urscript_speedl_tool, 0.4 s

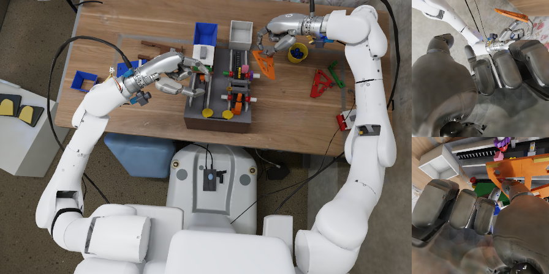R 189 776 454, -30 92 -27, 41 -13 -90, 6, tips -55 -153 231, -53 -165 231, -29 -143 139, -8 -144 134, 11 -149 126. L -2 623 264, 85 40 -35, 43 -12 89, 24, tips -63 150 220, -62 182 221, -33 153 124, -12 156 120, 8 161 112. Camera 1037, 0 98 20, 100 0 0

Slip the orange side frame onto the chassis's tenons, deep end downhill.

speedl(in_tool([-0.139, 0.037, -0.049, -0.11, -0.39, -0.04]), a=5) # right
rq_move(255) # right
set_thumb([0.000, 0.000, 0.000]) # right
set_index([0.000, 0.000, 0.000]) # right
set_middle([0.000, 0.000, 0.000]) # right
set_ring([0.000, 0.000, 0.000]) # right
set_little([0.000, 0.000, 0.000]) # right
speedl(in_tool([-0.022, 0.004, 0.007, -0.02, 0.35, 0.32]), a=5) # left
rq_move(186) # left
set_thumb([0.000, 0.000, 0.000]) # left
set_index([0.000, 0.000, 0.000]) # left
set_middle([0.000, 0.000, 0.000]) # left
set_ring([0.000, 0.000, 0.000]) # left
set_little([0.000, 0.000, 0.000]) # left
